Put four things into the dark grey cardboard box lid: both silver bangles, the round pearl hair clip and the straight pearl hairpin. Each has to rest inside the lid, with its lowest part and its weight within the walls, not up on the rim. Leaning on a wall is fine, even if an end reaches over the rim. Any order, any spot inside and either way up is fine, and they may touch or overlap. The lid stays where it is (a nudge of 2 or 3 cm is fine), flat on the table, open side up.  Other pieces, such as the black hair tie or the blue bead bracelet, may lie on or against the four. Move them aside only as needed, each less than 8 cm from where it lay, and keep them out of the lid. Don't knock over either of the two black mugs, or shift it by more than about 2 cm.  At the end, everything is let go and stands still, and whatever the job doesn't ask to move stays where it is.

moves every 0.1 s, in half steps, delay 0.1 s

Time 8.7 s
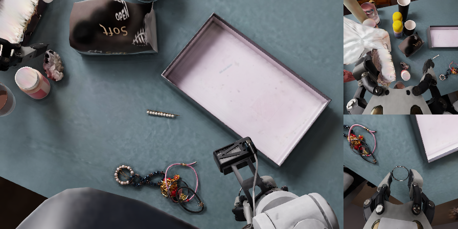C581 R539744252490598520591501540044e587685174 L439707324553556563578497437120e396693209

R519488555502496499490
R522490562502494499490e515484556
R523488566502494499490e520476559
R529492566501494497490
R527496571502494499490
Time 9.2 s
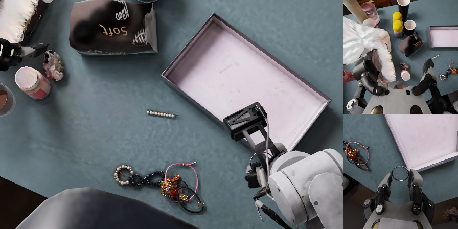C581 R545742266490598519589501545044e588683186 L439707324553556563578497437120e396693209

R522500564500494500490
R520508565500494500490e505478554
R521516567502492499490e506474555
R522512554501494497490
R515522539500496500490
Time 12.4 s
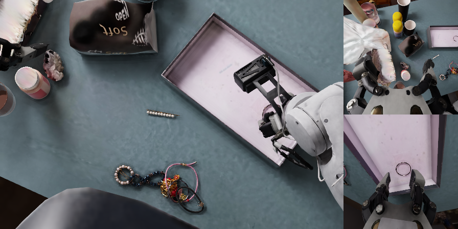C581 R551750288486598517583502555054e588677206 L439707324553556563578497437120e396693209

R456456468498486505500
R460470468498488505500e516476498
R457484465498490505500e517478500
R454492458497488503500
R444496453496486506500
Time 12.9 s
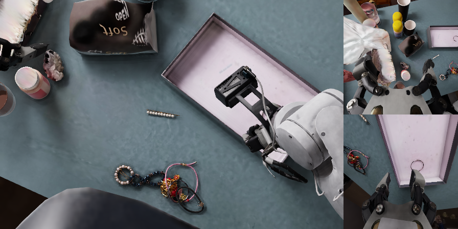C581 R540742280480597513577507564054e591673205 L439707324553556563578497437120e396693209

R445500450494486507500
R444504449494486507500e503494501
R442504449494486507500e504492505
R448508453495486504500
R446512454496486506500
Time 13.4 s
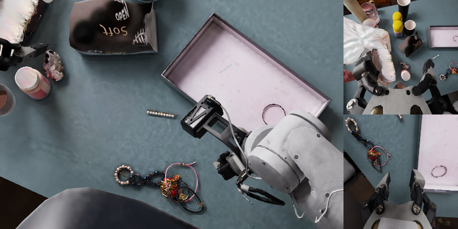C581 R526743268474596506568514572054e591673205 L439707324553556563578497437120e396693209

R447514456496486506500
R449518457496488506500
R453518462496488506500e493500511
R461518466495490504500e497496514
R474514476498494501500
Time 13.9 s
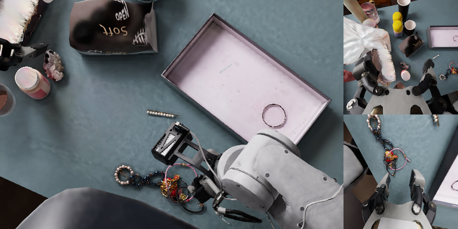C581 R514747258469595499559520579054e589675205 L439707324553556563578497437120e396693209

R476512481
R478512483
R481510484
R487506488
R489506489e501492508
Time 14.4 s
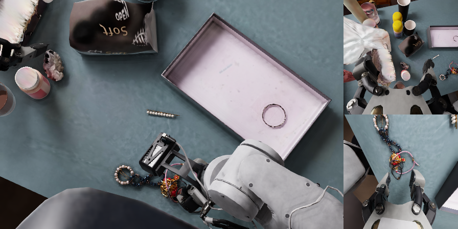C581 R509750255469595499557520580054e588676207 L439707324553556563578497437120e396693209

R489508489e502492510
R490506491
R488504492
R491504493
R493502494
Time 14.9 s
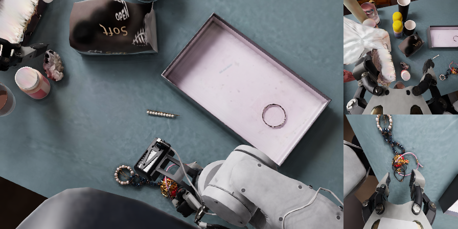C581 R507751253469595499557520580054e588676208 L439707324553556563578497437120e396693209

R497500497
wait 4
R493510498
R490520497
R492524497
R494522496
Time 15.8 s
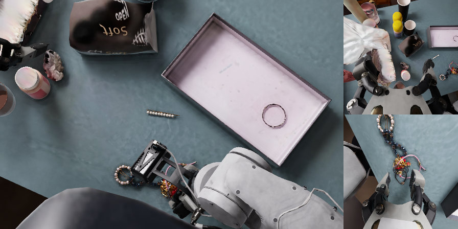C581 R505754252468595499557520580054e587677208 L439707324553556563578497437120e396693209

R495516498
R496512500
R498508501498500501476
R500504500498500501476
R501502497500500500486
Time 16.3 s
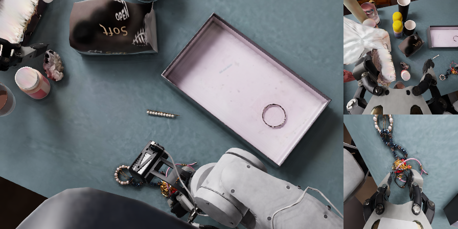C581 R504757252468595498557521580045e585678208 L439707324553556563578497437120e396693209

R501502497500500500487
R501502497500500500487
R502502499500500500487
R498492501
R495482504
R485474512
R481470522
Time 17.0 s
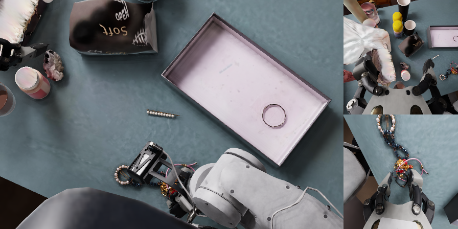C581 R504755252468595498557521580044e585678209 L439707324553556563578497437120e396693209

R476470526
R477470530
R483470534
R486472537e491478538
R495482526e495480527
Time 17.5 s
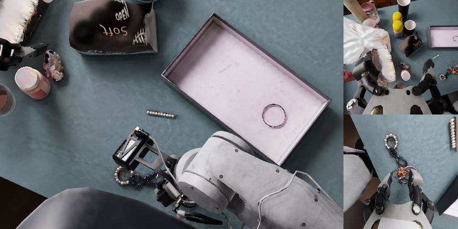C581 R498748258468595498557521580044e582678215 L439707324553556563578497437120e396693209

R502494512
hold
hold
hold
R515496511499502498490
R527490522500502496490
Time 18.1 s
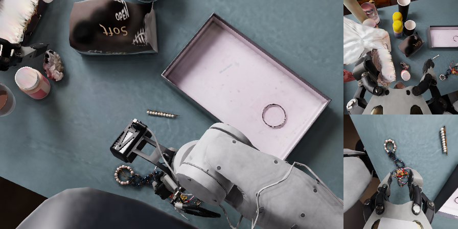C581 R498746260468595498557521580044e581675218 L439707324553556563578497437120e396693209

R541486536503500492490
R545484541503500490490
R554484546503502490490e512462519
R557484549503502490490e514458520
R547492538503500490490
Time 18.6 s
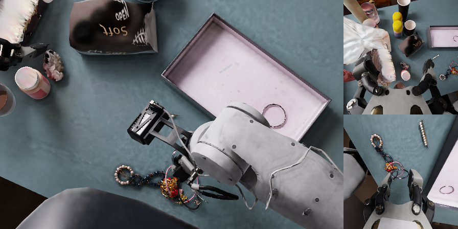C581 R508743269475597499559516579044e583670221 L439707324553556563578497437120e396693209

R544496537501500491490
R552496540501500491490
R551494543503502490490
R551496543503502490490e505466518
R554498546503500490490e503464518
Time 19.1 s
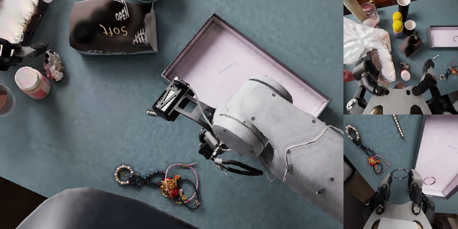C581 R521742279482598500560510579044e584664224 L439707324553556563578497437120e396693209

R556498545503500490490
R552506542503500490490
R553514544503500490490
R541514536501502491490
R532522528502502493490e489490517
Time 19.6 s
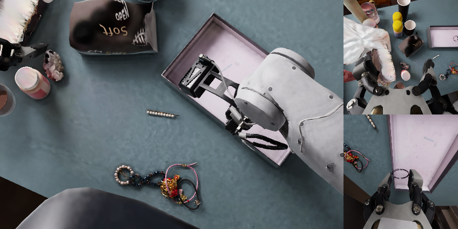C581 R534744289491600502561504579044e584659227 L439707324553556563578497437120e396693209

R527532522502500493490e487492516
R528530517501500491490
R515526511
R507526506
R504526500
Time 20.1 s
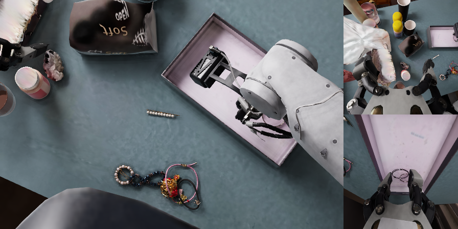C581 R540750294496600504561500579044e581659230 L439707324553556563578497437120e396693209

R503520501
R500514500
R499514498
R499516498
R499516498
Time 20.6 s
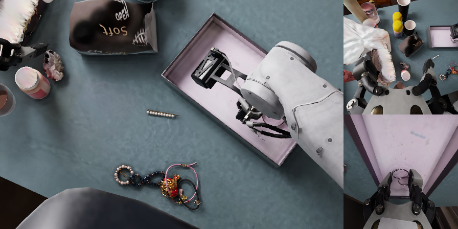C581 R540754295496600504562500579044e580661231 L439707324553556563578497437120e396693209

R499516498
R499512498
R499506498
hold
hold
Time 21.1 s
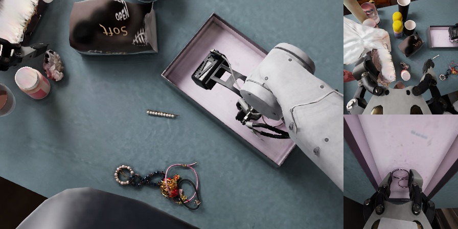C581 R541756295496600503562500579044e579662231 L439707324553556563578497437120e396693209

R499502498500498500514
R499502498500498500511
R499502498500500500507
hold
hold
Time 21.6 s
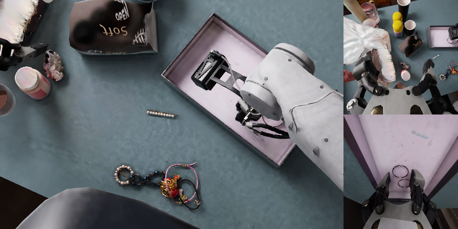C581 R540756295496600503561500579053e579662231 L439707324553556563578497437120e396693209

hold
R497484499
R497466497
R489448498
R481440496501500504500
R463446486502498506500
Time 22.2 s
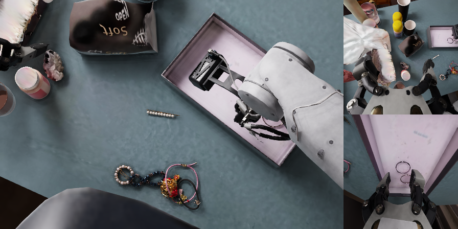C581 R538750293496600503561500579053e581660230 L439707324553556563578497437120e396693209

R453456477503498503500
R461472481
R458484480503498503500
R448488475
R444492470501496504500e493490511
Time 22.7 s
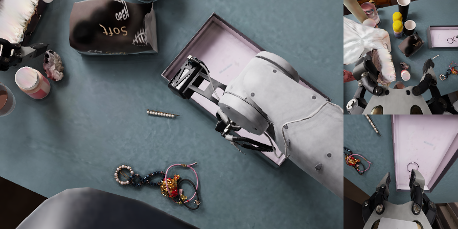C581 R528742288494600505561500580053e582657230 L439707324553556563578497437120e396693209

R441496469501496504500e490490514
R441496469503496501500
R442498471
R441500469501496504500
R440502465
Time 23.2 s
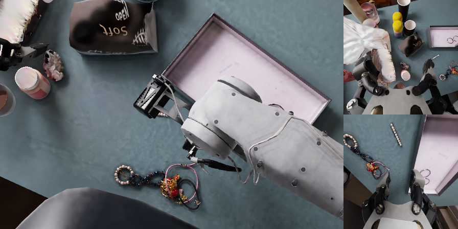C581 R513741281491599507559500581053e579657233 L439707324553556563578497437120e396693209

R442502466501496504500
R440506467
R437510464501496504500e473506519
R442510464e474504516
R447514467501496502500
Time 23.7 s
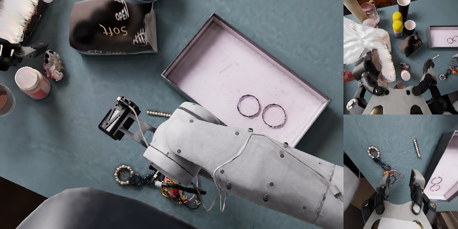C581 R498743272488599508557500582053e573660236 L439707324553556563578497437120e396693209

R441520469503498503500
R453518471
R458518473499496503500
R462520480
R467520480
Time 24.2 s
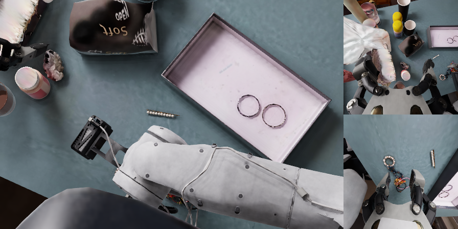C581 R486747266486599509556500583053e566664238 L439707324553556563578497437120e396693209

R475518484
R479514489
R483512489
R486510492
R490508495
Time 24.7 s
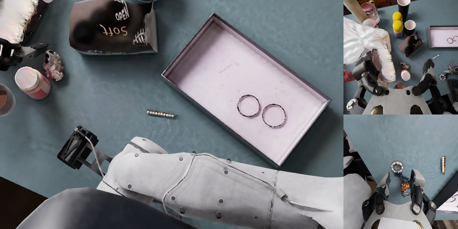C581 R480751263485599509555501583053e562668239 L439707324553556563578497437120e396693209

R490508497
R490508495
R491508493
R492508495
R495506498
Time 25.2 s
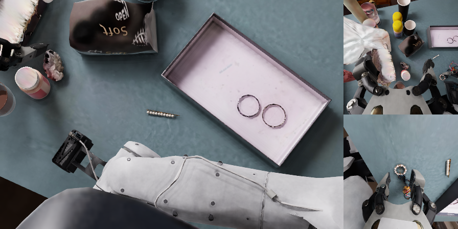C581 R478753261485599509555501583053e559669239 L439707324553556563578497437120e396693209

hold
hold
hold
R503508501
R504518500
R504520499
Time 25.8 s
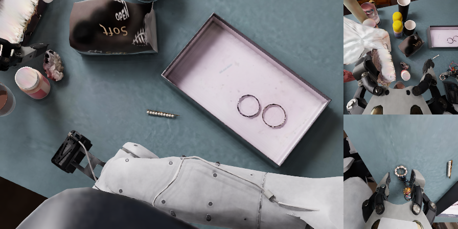C581 R477754261485598509555500583053e559670239 L439707324553556563578497437120e396693209

R504518499
R502514499
R502510499
R500504500500500500470
R500502500501500502470
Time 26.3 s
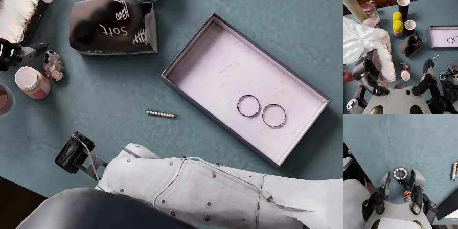C581 R478758261486599509556500583048e558671238 L439707324553556563578497437120e396693209

R500500500501500502481
R502500499500500500488
R502500499499500498488
R502500499500500500488
R495498504
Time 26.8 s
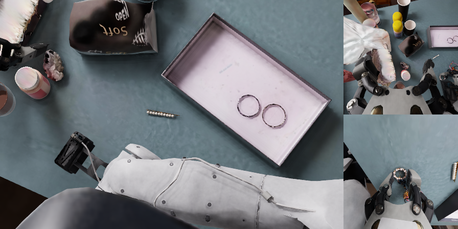C581 R478758261485598510556500583036e558671238 L439707324553556563578497437120e396693209

R488496509
R483492513
R480488514
R484480515
R491472516
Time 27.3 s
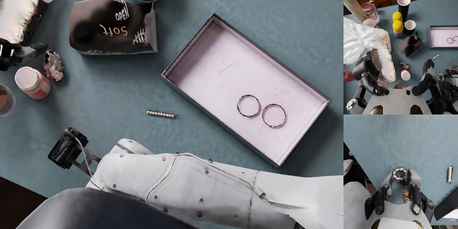C581 R474756263485598510556500583035e556671239 L439707324553556563578497437120e396693209

R496466519
R497462516
R497476510
R498490505
hold
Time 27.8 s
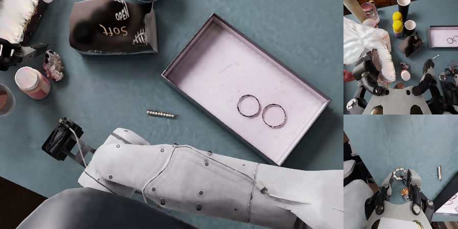C581 R474750266485598510556500583035e556668241 L439707324553556563578497437120e396693209

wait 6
R514492510
R529484519
R544478532
R550476537
R557478543
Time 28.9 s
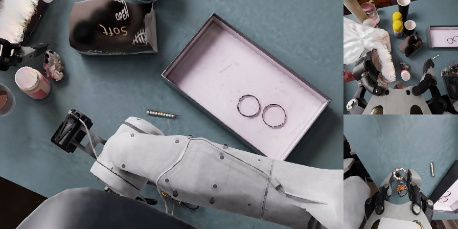C581 R479747271485598509555501583035e560665241 L439707324553556563578497437120e396693209

R559480544
R550484535
R552488536
R558492540
R562492545
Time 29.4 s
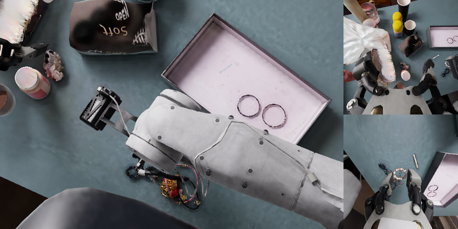C581 R492742280485598509555501584035e568661239 L439707324553556563578497437120e396693209

R559494544
R562498545
R561500543
R561500543501504497490
R562500545
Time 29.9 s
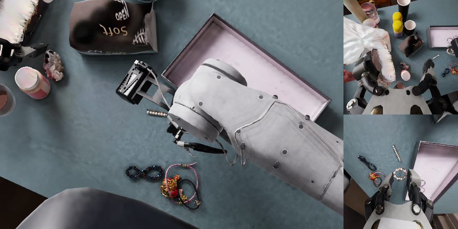C581 R507742290485598509555500584035e574657237 L439707324553556563578497437120e396693209

R561500543
R561506543
R561512543
R555514537
R548526531
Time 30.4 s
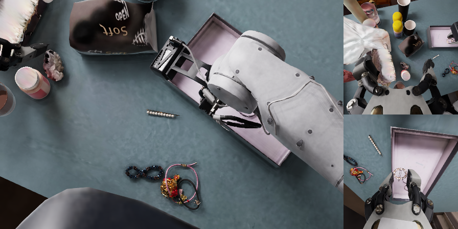C581 R521743300485598510555500583035e576656236 L439707324553556563578497437120e396693209

R540536526500504500490
R529538515
R517536506
R510534503e490524497
R506532500e490524497
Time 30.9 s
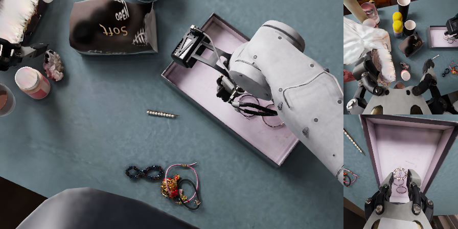C581 R529750306485598510557500582035e574658236 L439707324553556563578497437120e396693209

R504524499
R503516501
R503516501
R501518497
R502520495
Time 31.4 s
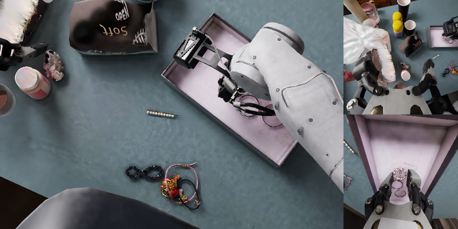C581 R530754307485598510557500582035e572661236 L439707324553556563578497437120e396693209

R503520497
R501514497
R501508497
R501506497
R501506497
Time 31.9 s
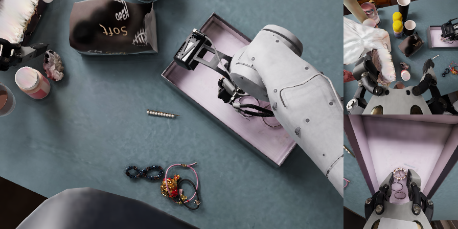C581 R530756307485598510557500582035e571662236 L439707324553556563578497437120e396693209

R500506496
R500506496
R501504497
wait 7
R500500500500500500514
R500500500500500500511
